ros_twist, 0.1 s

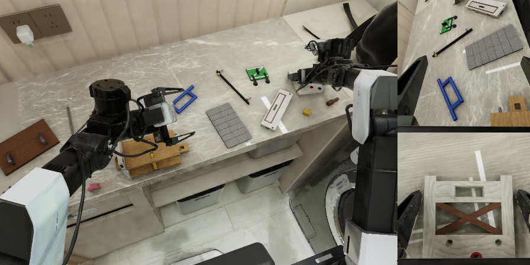R 568 -531 16, 70 -11 -70, -15 -99 0, 101. L 434 -69 175, 19 -92 -33, -85 1 -53, 100. Camera 81 10 675, 49 -16 -85, -31 -95 0

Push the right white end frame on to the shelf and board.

right_twist: {linear: {x: 0.000, y: 0.000, z: 0.000}, angular: {x: 0.00, y: 0.00, z: 0.00}}
right_gripper: {position: 0.059}
left_twist: {linear: {x: 0.000, y: 0.000, z: 0.000}, angular: {x: 0.00, y: 0.00, z: 0.00}}
left_gripper: {position: 0.101}
